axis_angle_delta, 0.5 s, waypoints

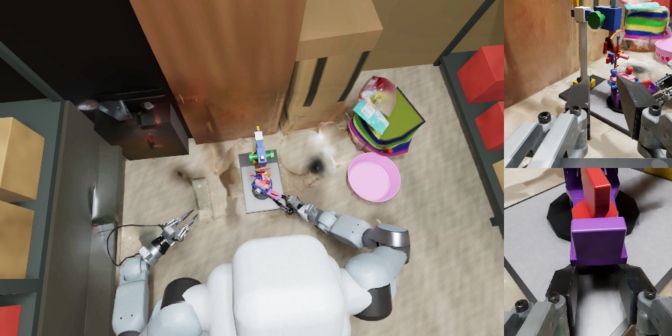R 405 -97 25, 56 68 -47, 77 -64 -1, 30. L 315 263 285, 66 -74 -11, -75 -67 0, 22. Camera 51 38 1493, 34 -2 -94, -11 -99 -1

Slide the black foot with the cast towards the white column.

right position: -0.3 0.0 0.2; rotation: 0.62 -0.79 0.00 0.7; gripper: 1.5
left position: 0.0 0.0 0.0; rotation: -0.17 -0.68 0.71 0.1; gripper: 2.3
